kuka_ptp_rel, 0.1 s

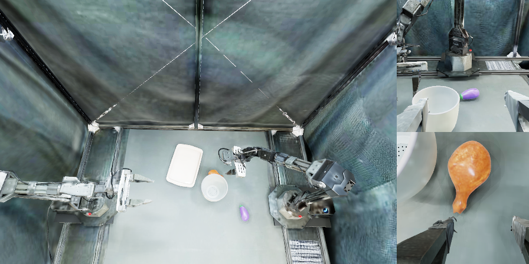R joints -44 -2 43 46 38 -81, 173 -159 65, -10 53 -84, 99 7 -7, 45. L joints 2 -56 69 2 -15 -5, 7 170 293, 0 -100 2, -100 0 6, 66. Camera -167 13 1142, 45 -2 -89, 1 -100 3

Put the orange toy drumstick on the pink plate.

R: PTP_REL {A1 0.03, A2 0.05, A3 -0.13, A4 -0.19, A5 0.23, A6 0.10}
R: GRIP(44.2)
